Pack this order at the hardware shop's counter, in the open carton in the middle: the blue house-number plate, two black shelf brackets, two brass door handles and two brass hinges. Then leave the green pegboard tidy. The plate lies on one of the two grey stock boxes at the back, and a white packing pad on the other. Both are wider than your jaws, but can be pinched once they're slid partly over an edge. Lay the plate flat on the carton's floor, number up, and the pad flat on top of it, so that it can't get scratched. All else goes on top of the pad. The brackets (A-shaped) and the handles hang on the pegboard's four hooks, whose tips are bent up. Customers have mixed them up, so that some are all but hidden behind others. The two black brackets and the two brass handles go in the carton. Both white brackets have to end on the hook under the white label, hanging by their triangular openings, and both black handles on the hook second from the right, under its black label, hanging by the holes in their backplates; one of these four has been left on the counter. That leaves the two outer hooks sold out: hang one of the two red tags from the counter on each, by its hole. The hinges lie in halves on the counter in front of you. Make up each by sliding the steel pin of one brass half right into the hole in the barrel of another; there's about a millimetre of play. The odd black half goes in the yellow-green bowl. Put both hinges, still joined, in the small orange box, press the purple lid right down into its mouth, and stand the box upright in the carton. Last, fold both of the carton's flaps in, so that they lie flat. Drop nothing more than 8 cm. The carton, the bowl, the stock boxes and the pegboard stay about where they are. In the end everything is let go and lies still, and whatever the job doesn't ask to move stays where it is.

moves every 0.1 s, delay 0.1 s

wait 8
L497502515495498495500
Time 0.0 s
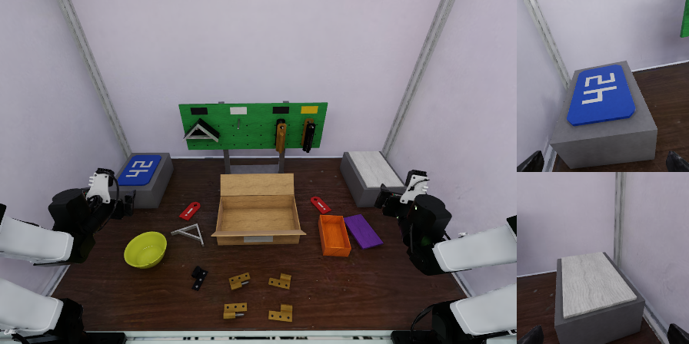C539 R606625384529507595596500470095 L391626385500517599598520497094

L494504529491496491500
L493502531491496491500
L492502536489494489500
L492506536486494487500
L494507532488494488500
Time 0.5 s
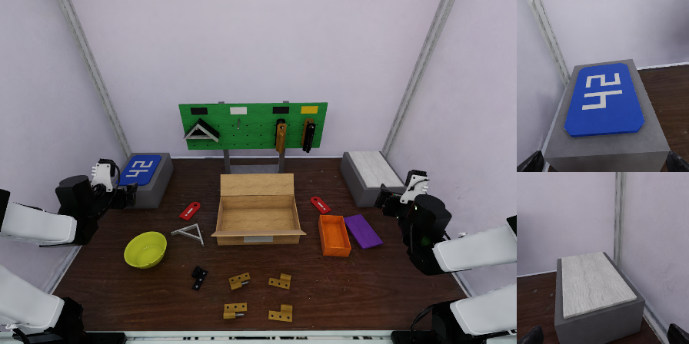C539 R606625384529507595596500470095 L388627394497526597599512500094

L494508534487494487500
L493511534485493486500
L495508530487495488500
L494506533487494487500
L493509533485493485500
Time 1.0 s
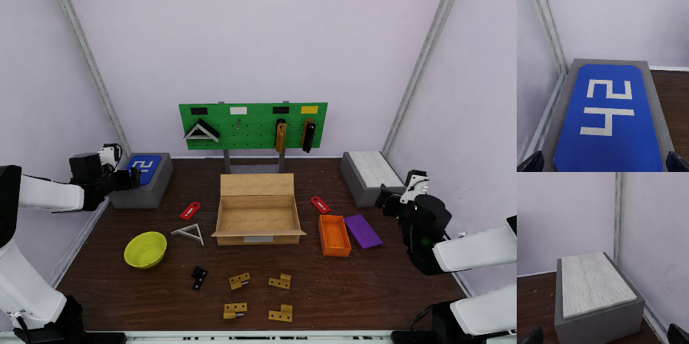C539 R606625384529507595596500470095 L386628408496540592600498506094

L494508529487494487500
L494508530486494487500
L496510524486495488500
L494508527487495488500
L496506518490496491500
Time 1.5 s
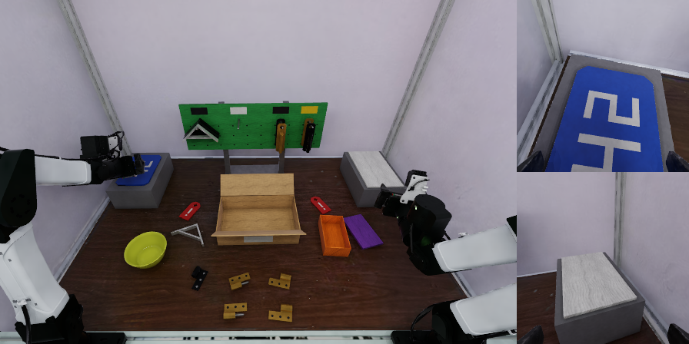C539 R606625384529507595596500470095 L384630421496553585598486513094

L496507512491496491500
L496505511492497492500
L495502514493497492500
L495500514495498493500
L496501511495498494500
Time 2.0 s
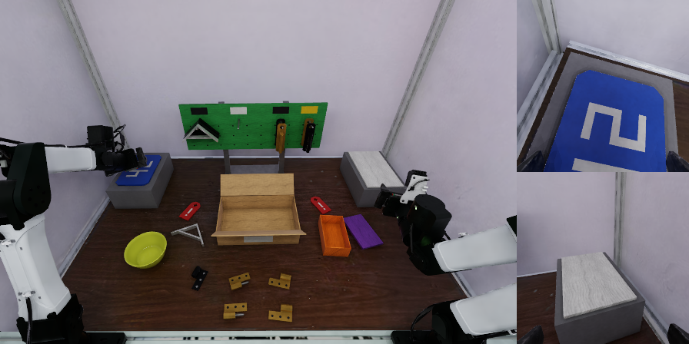C539 R606625384529507595596500470095 L383632428497561579596480519094

L497500510496498494500
L498500510496499494500
L497499510496499494500
L497499509497499495500
L497498506498499496500
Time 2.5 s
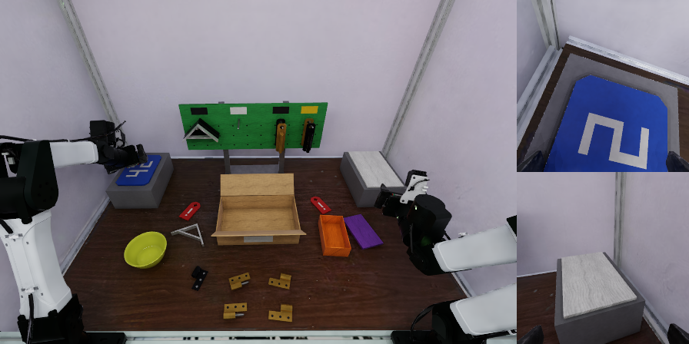C539 R606625384529507595596500470095 L382633431498565576595477522094

L498498503499500497500
L499497502
L499496503
L498495504
L498496504
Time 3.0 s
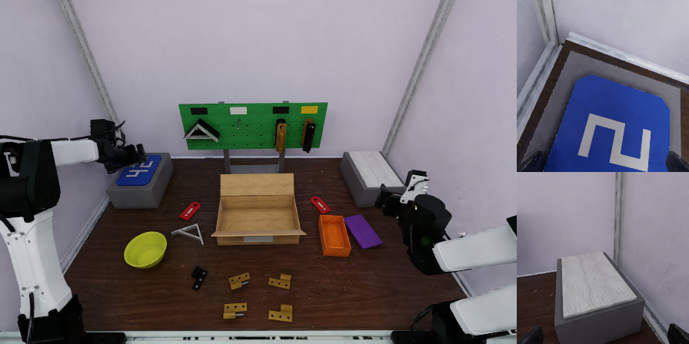C539 R606625384529507595596500470095 L382634431499567574594476523094

L499497503
hold
hold
hold
hold
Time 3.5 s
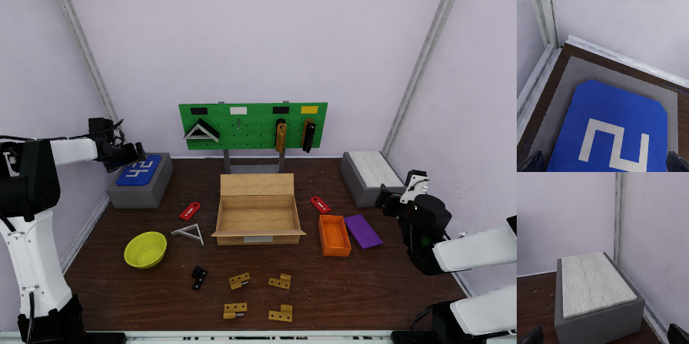C539 R606625384529507595596500470095 L381633432500566575594474523094

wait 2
L498505500
L497510500
L497515500
L497519500
L497515499
L498512499
L505507496
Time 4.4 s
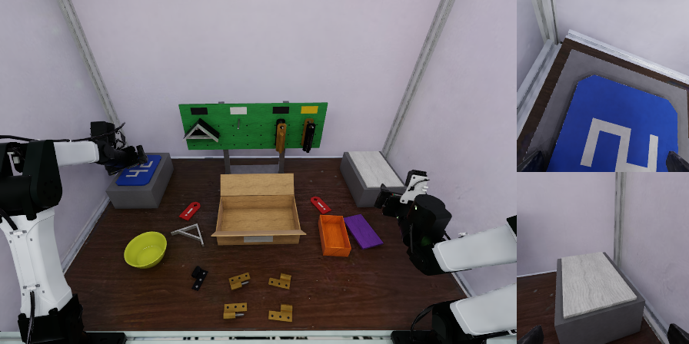C539 R606625384529507595596500470095 L381636433500567574594474523094

L512505492
L518506488
L522505484
L527505481
L530505479
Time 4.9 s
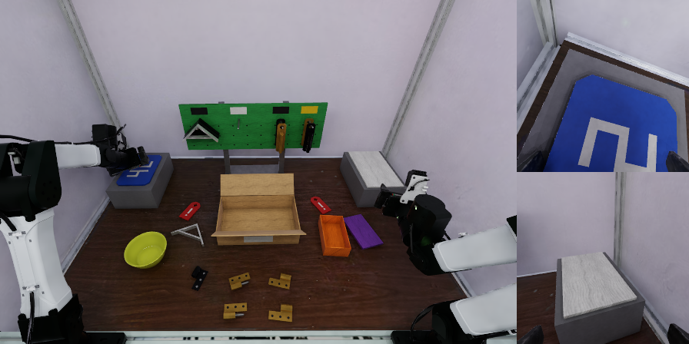C539 R606625384529507595596500470095 L383637432499564577594475523094

L530504479497501499500
L529504479
L528504479
L528504479
L522503482
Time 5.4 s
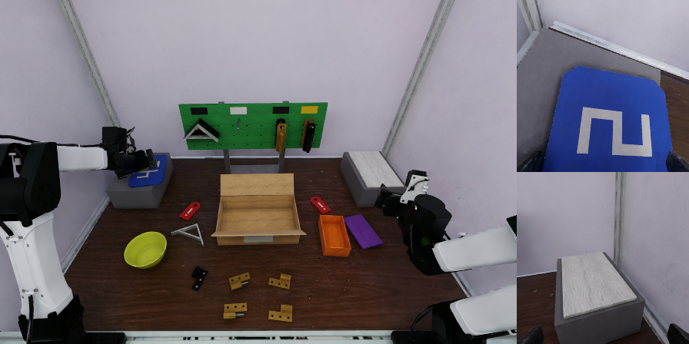C539 R606625384529507595596500470095 L392637428500565576594474522094

L514504485
L506487482500497497500
L502471477502495494500
L506466467505492489494
L509462463510489485494
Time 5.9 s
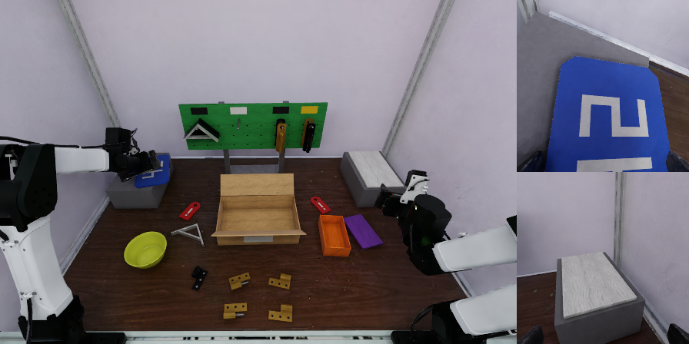C539 R606625384529507595596500470095 L395635423500565576593471525093

L513470460512488482491
L515475464514487480495
L516478471516486480493
L515478475517486479500
L513479479518485480494
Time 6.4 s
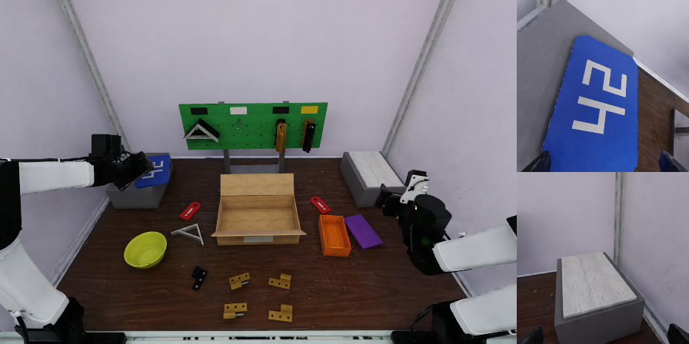C539 R606625384529507595596500470095 L400628408502558581580450533082

L510481481518484480500
L509484483519483480494
L508486484519482480500
L507488486519482480494
L506489488520482479500
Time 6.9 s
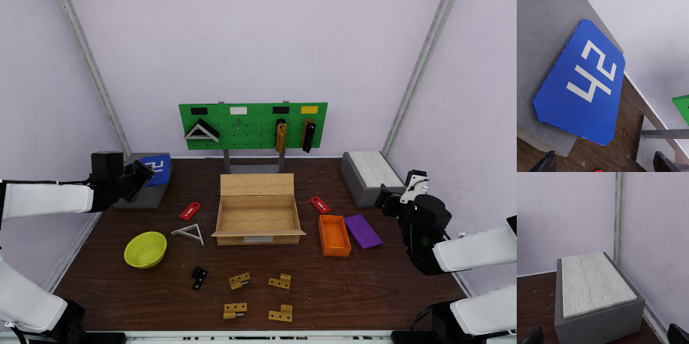C539 R606625384529507595596500470095 L406628399501546589560429537074

L505491490520481479494
L504493491520481479500
L504497494520481479494
L503504495519481479500
L502511496518480479494
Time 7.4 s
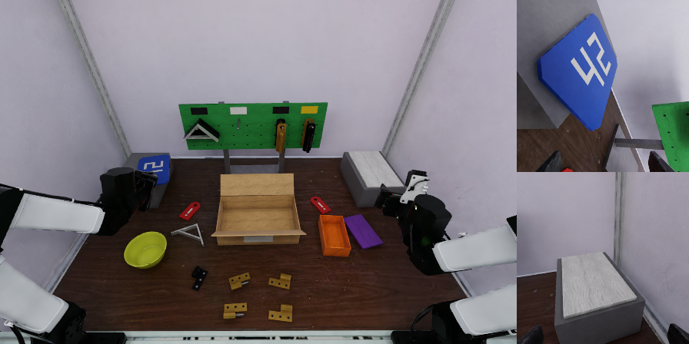C539 R606625384529507595596500470095 L411631396494533594535412533066

L502512498519480478495
L500509501520481479493
L497506502519482480500
L495501501518484483500
L494492503515488487500
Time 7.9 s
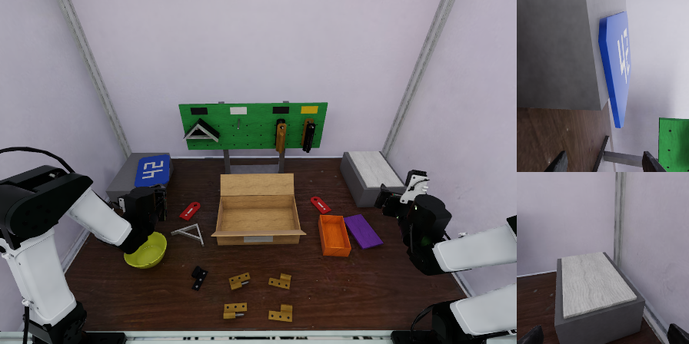C539 R606625384529507595596500470095 L415644397483524596510404526058

L493486506513491491500
L493483509511493494500
L494485510508495496500
L495491508505496498500
L494494506504496499500
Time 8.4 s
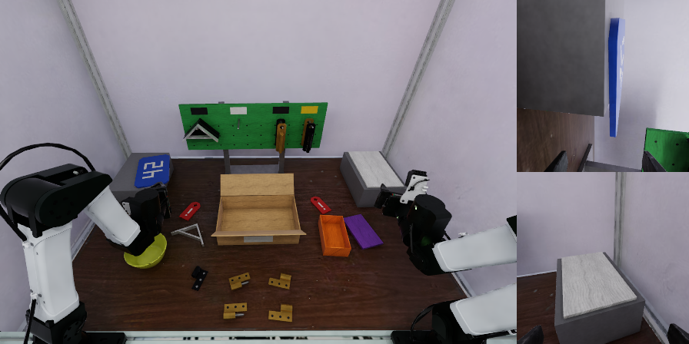C539 R606625384529507595596500471095 L416643400479516596499401517058

L492496506503496499500
L492498503502497500500
L493496501502497500500
L495495499502497500500
L496495499502498500500
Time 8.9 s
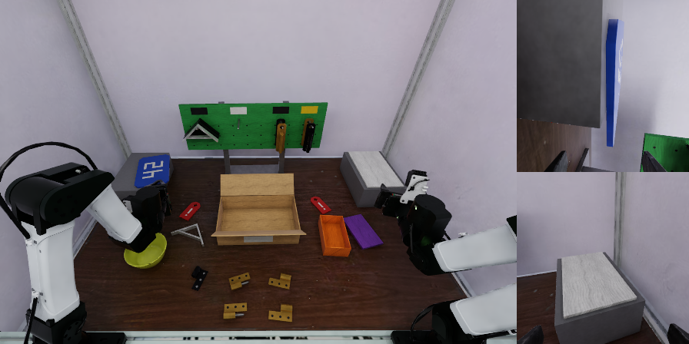C539 R606625384529507595596500471095 L415643402477516596498401516058

L496496498502498500500
L496496498502498500500
L496496498
L496497498
L496498498
L497500498
L498501498
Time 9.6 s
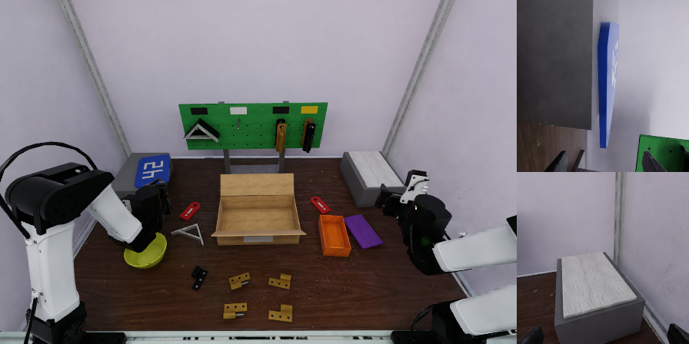C539 R606625384529507595596500471095 L414641402476513596497401513058

L499502498
L499503498
L499503498
L500502499
hold
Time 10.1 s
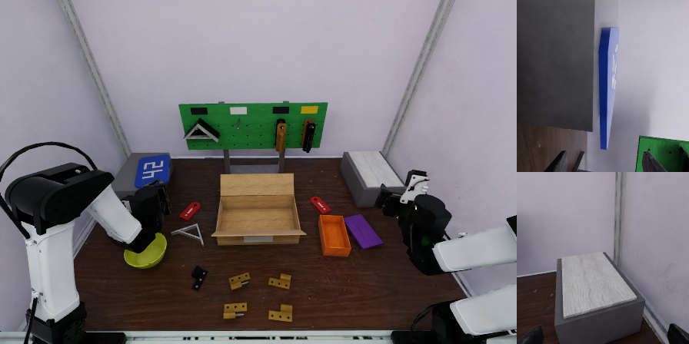C539 R606625384529507595596500471095 L414642402475514596497401513058

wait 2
L500501507500499501500
L499502513
L497502520500498500495
L496500524500498500495
L497497522500499500488
L499497518498500501491
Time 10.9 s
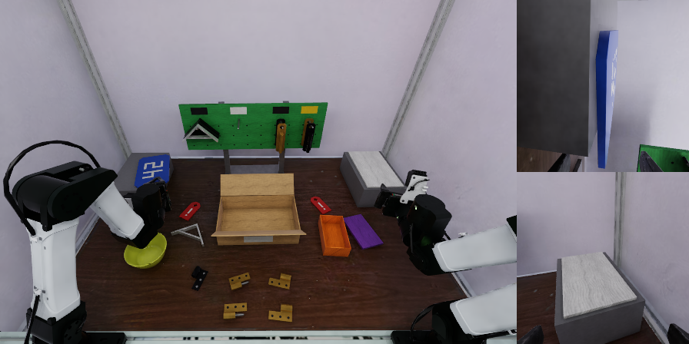C539 R606625384529507595596500471095 L412641406473512596497401512052

L501495512497501501482
L502491508497501501487
L503486506498502501480
L504477505499502500487
L504476506501502500492
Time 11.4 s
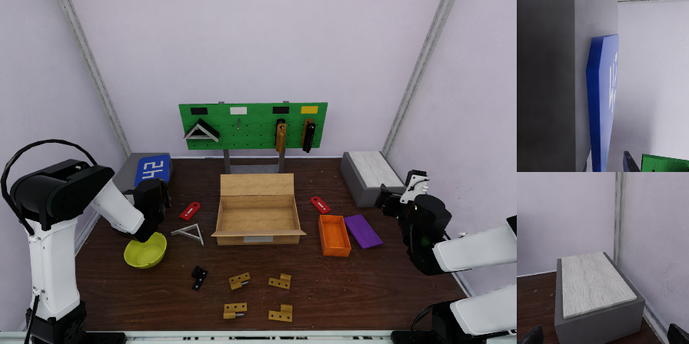C539 R606625384529507595596500471095 L411641408471515595497401515025

L504481506
L504486507
L504488506
L505486506
L505486507503502499500
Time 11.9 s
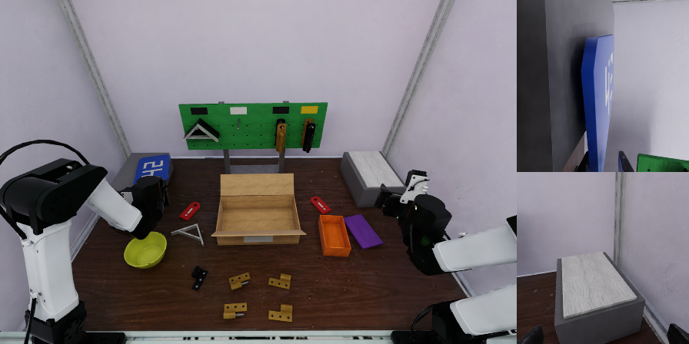C539 R606625384529507595596500471095 L411639408471516595498401516021

L504486506503502499500
L503488504
L501492502
L500497501
hold
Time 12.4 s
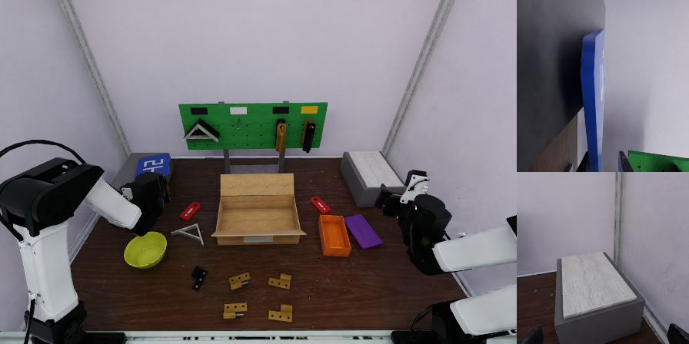C539 R606625384529507595596500471095 L412635410473514595497401513021

hold
hold
L500501500500499500479
L500501500500499500479
L500501500500499500491
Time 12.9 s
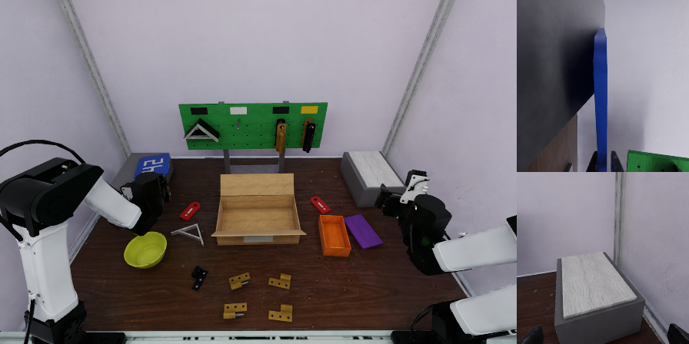C539 R606625384529507595596500471095 L412636410474514595498401514008

L500500500500500500495
L500499500501500500495
L500500500500500500495
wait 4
L502479491500501500495
L504458482500503500495
L513447467500510501495
L520446456500516501495
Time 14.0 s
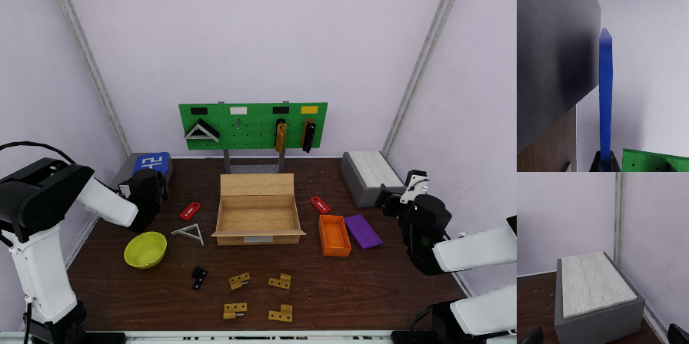C539 R606625384529507595596500471095 L412629408474514596497401513006

L528473456496522503495
L536499462491527505495
L539516470488529506495
L541521472488531506495
L542517473491532506495
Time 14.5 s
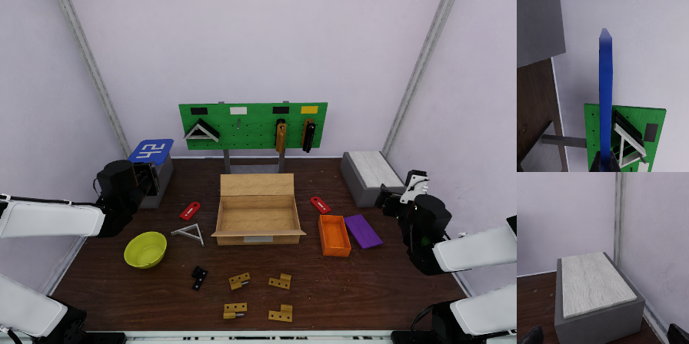C539 R606625384529507595596500471095 L419612395496511599501401512006

L542512473493532505495
L541511474494532504495
L541511474495532504495
L541511473495532503495
L539512473495532503495
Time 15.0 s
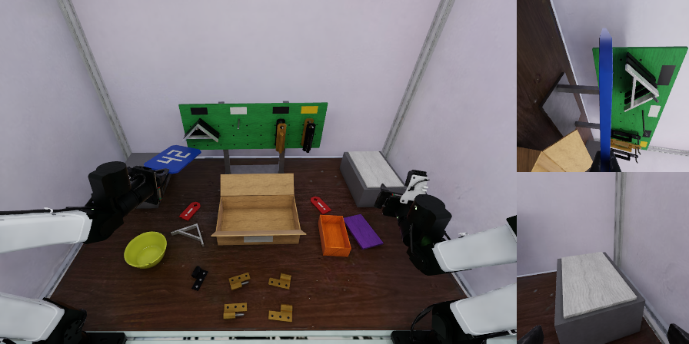C539 R606625384529507595596500471095 L432613388530518594510402516006

L537511473496532503495
L536509474497531503495
L537505475498532502495
L538502475498532502495
L538499478499532501495
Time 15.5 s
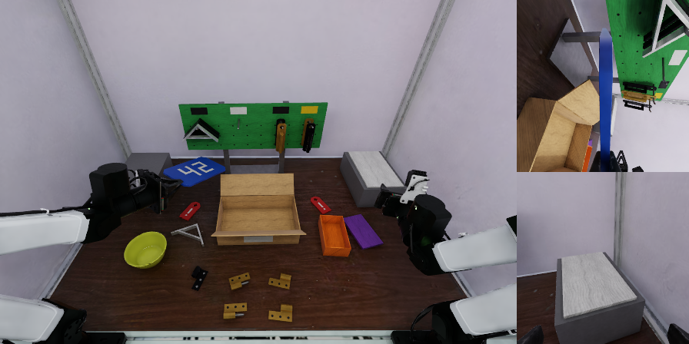C539 R606625384529507595596500471095 L443617380559525577519403517006

L537500479499532501495
L537505479498532501495
L537507477497532502495
L537508477497533502495
L537508477497533501495
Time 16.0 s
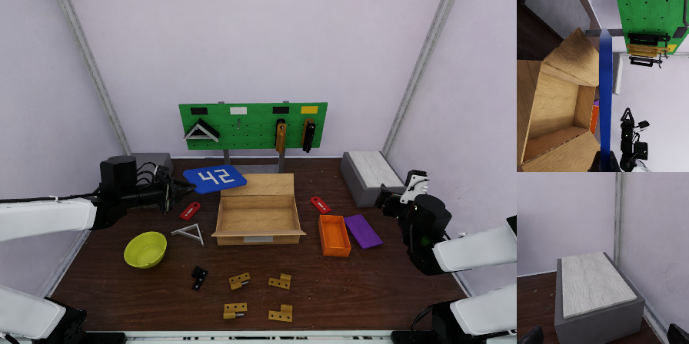C539 R606625384529507595596500471095 L454617376580529553526404513006

L538512477497534501495
L538516477496534501495
L528513479497526500495
L520515485497521499495
L514516489498517499495
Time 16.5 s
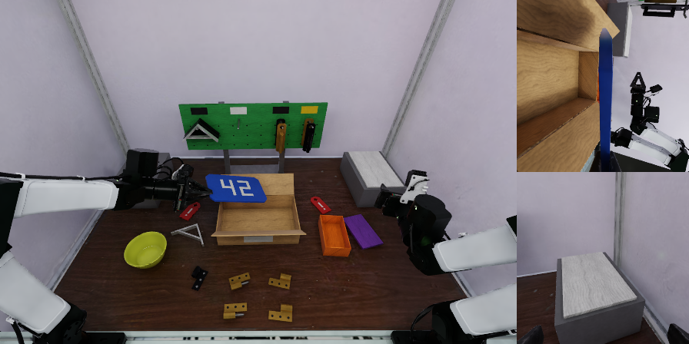C539 R606625384529507595596500471095 L465621373591533526532406506006

L514516494498515498495
L513516495498514498495
L511513492497513498495
L511509492498512498495
L510507492498511497495
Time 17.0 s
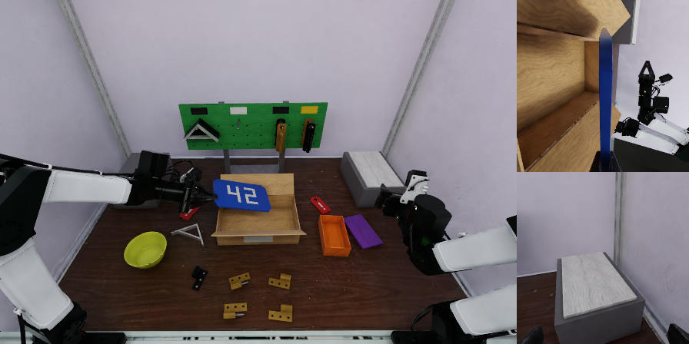C539 R606625384529507595596500471095 L468626375593534516534406504006

L510508491497511497495
L510509491496511497495
L509508491496510498495
L508505489496509498495
L507503488497508497495
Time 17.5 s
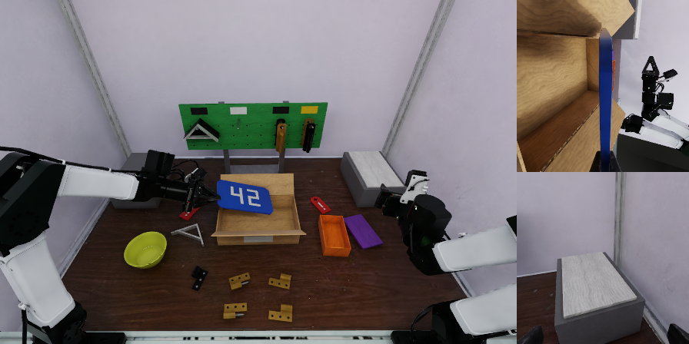C539 R606625384529507595596500471095 L469629377593534512534406501006

L506502487496507497495
L506502487496507497495
L506502487496507497495
L506502488496506497495
L506502489496506497495
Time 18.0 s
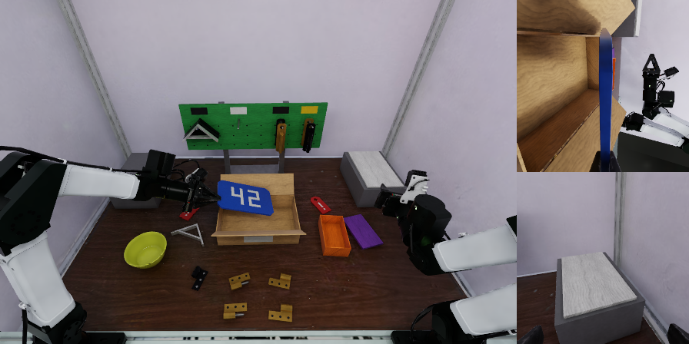C539 R606625384529507595596500471095 L470629376593534509534406500006

L504501492497504498495
L501500495498502498495
L500499498
hold
hold
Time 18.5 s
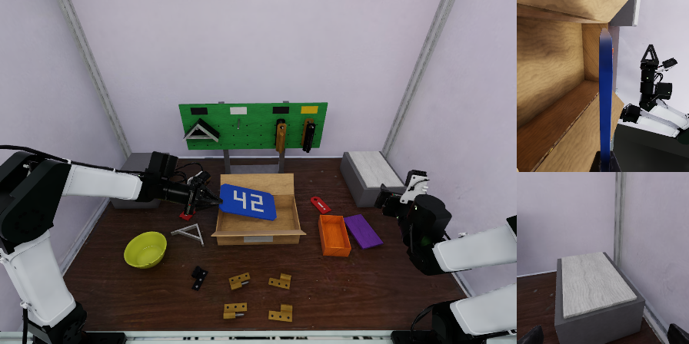C539 R606625384529507595596500471095 L471630373595532504532405502006

hold
hold
L501516501499501507495
L502531500499502514495
L502532500499502515495
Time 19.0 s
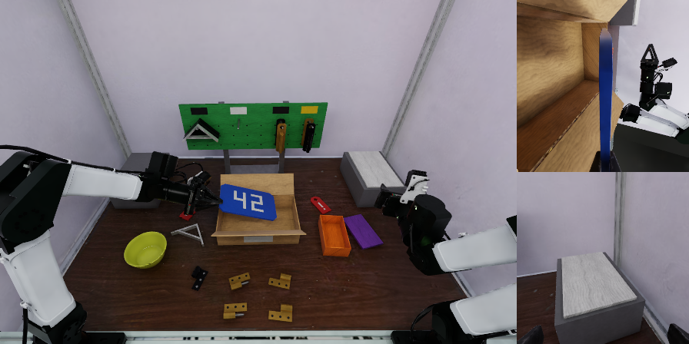C539 R606625384529507595596500471095 L472630373594533503533406502006

L507532504500501514495
L510526509501501512495
L514520513503500507495
L514516513504499504495
L509519506502499504508
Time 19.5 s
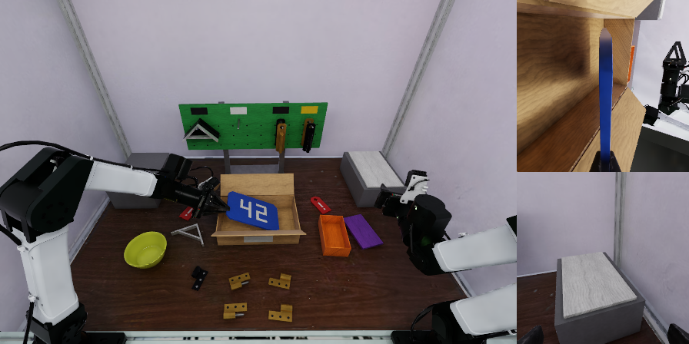C539 R606625384529507595596500471095 L476639375591542498542409502006

L507520504502498504500
L500522501500498509514
L494524499498497513505
L490523498497497519507
L489523497496497523500
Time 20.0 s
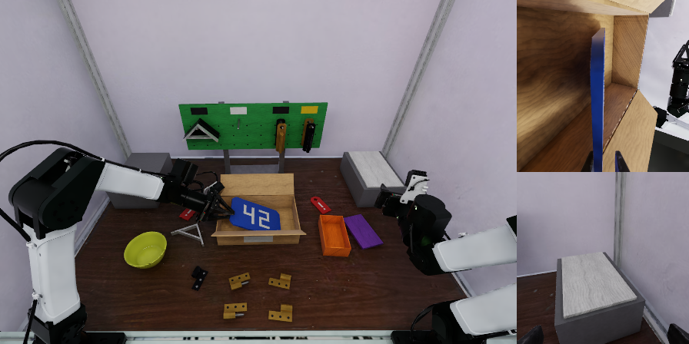C539 R606625384529507595596500471095 L478644374589546498546411502014

L490519498497498525509
L490519497498498525507
L490520497498498525511
L489521497498498525507
L489520497498498525511
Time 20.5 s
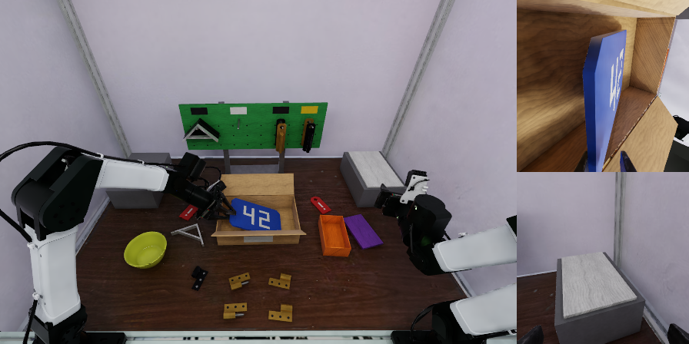C539 R606625384529507595596500471095 L478645375580560498560420502024

L489520497498498525508
L489520497498498525513
L488521497498498525508
L488522497498498526513
L487522496498498526509
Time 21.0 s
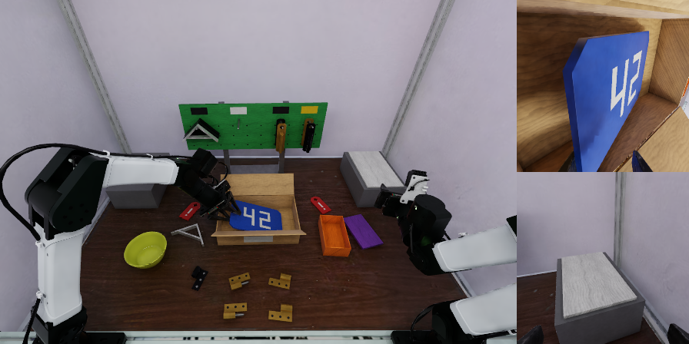C539 R606625384529507595596500471095 L480646375567574499574433501042

L486521496498498526514
L485520496498498526509
L485520496497498526513
L485519496497498526508
L484519494497498526513
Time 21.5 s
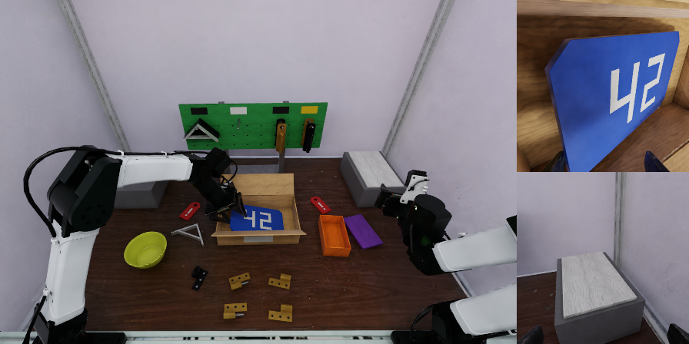C539 R606625384529507595596500471095 L482650375550587499587450500063

L482519493497498526509
L479519491497497528512
L478519491496497529508
L476517491496497530510
L474515490496497530506
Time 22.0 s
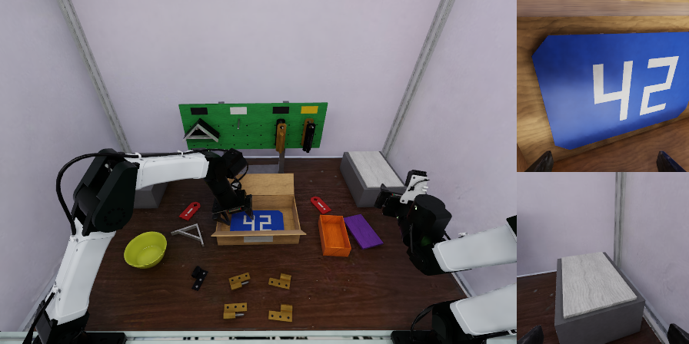C539 R606625384529507595596500471095 L484652376533594499594467499081

L476513492497498525507
L478511493498498521500
L481509495499499516500
L484508497499499514500
L486508498500499513500
